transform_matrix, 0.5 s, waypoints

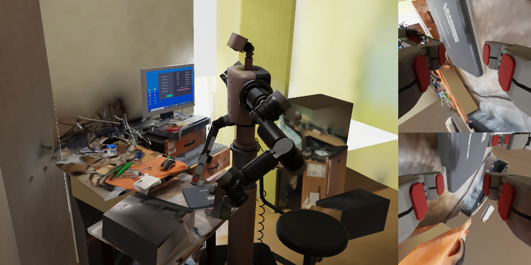R 283 127 61, 37 83 -41, -16 49 86, 73. L 239 350 53, 15 -85 -51, 25 53 -81, 73. Camera 440 1775 919, -10 -93 -34, -99 10 0
right matrix: -0.914 -0.160 0.373 0.283 0.255 0.491 0.833 0.127 -0.316 0.857 -0.408 0.061; gripper: 0.073
left matrix: -0.958 0.246 0.148 0.239 0.006 0.532 -0.847 0.350 -0.287 -0.810 -0.511 0.053; gripper: 0.073

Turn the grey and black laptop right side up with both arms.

right matrix: -0.933 -0.136 0.333 0.272 0.236 0.466 0.853 0.121 -0.271 0.874 -0.403 0.066; gripper: 0.085
left matrix: -0.965 0.211 0.157 0.235 -0.029 0.507 -0.862 0.354 -0.261 -0.836 -0.483 0.059; gripper: 0.084
